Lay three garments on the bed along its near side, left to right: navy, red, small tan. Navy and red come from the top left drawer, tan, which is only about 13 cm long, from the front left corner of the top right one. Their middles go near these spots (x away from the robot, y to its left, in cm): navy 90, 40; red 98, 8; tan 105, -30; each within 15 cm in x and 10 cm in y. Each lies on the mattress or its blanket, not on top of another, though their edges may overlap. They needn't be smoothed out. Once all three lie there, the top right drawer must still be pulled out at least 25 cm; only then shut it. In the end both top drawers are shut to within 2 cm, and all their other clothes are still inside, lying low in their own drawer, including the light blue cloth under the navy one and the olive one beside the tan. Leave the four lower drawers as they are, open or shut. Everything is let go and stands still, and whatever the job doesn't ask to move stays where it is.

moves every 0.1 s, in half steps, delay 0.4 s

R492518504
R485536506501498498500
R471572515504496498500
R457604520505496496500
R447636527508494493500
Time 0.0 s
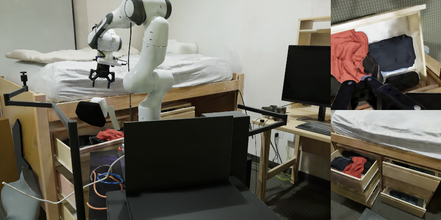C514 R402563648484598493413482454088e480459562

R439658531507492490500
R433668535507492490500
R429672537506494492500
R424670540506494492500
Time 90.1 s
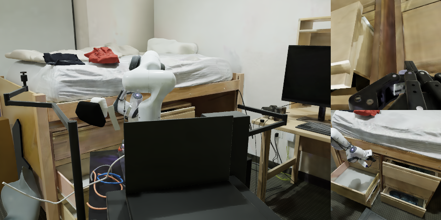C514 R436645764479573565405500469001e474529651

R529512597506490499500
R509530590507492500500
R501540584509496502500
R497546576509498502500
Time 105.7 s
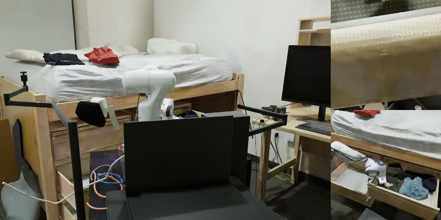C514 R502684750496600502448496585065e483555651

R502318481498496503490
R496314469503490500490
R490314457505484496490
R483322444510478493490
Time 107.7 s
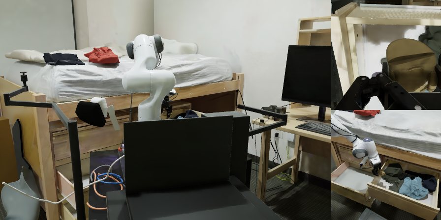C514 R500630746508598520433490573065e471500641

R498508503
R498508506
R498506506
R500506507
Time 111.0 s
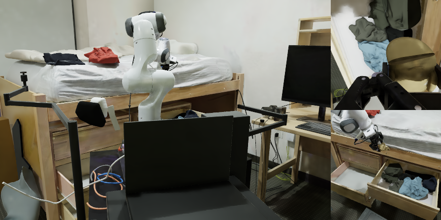C514 R499562754502587549446460574065e474471614

R433358555525516517490
R422372576527514518490
R413384594527512518490
R407408612529512517490
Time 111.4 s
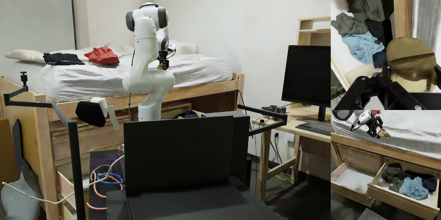C514 R494536757500580559455447572065e476466605

R404430628529512517490
R405460641527510513490
R407480648527508511490
R412498654526506509490
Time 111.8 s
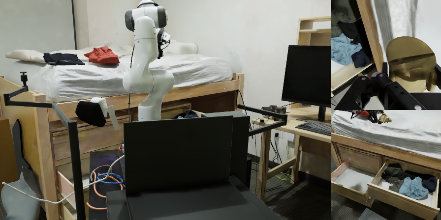C514 R483515766496572570463434565065e474466605

R415510657526506509490
R426516650526506509490
R430518641524506508490
R443524617521504509490
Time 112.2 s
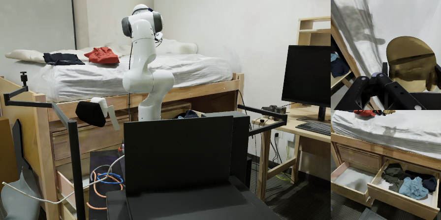C514 R468508782492562578468424557065e469473616

R454526596518504506490
R468530574515504507490
R478532559514504505490
R483532545512502504490
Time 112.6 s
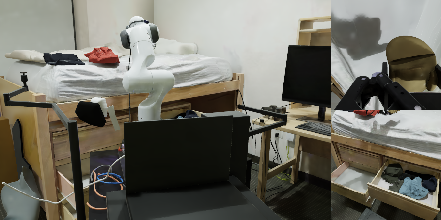C514 R457512800491555583471419550065e464488631

R486532535511502506490
R487520523509502504490
R489506514508502503490
R487506507
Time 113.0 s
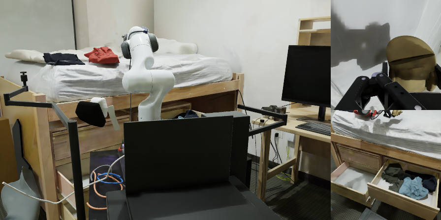C514 R453518809491551585472416547065e463500640

R486504505
R486506505
R486506505
R488506503
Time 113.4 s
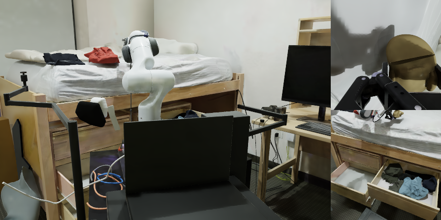C514 R453521813491548587472415544065e464505643

R490506503
R494506501
R496504499
R497504498
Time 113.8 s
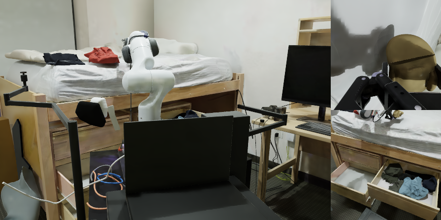C514 R452521813490548587473414544065e464506643

R497504498
R498504499
R501504498
R501504498
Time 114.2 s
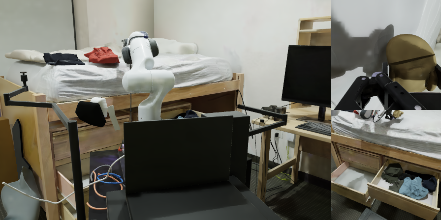C514 R452521813490547588474413543065e463507643

R501504498
R501504498
R501504498
R501504498
R501504498498500499518
R501504498498500499518
R501504498498500499518
R504506498497500500512
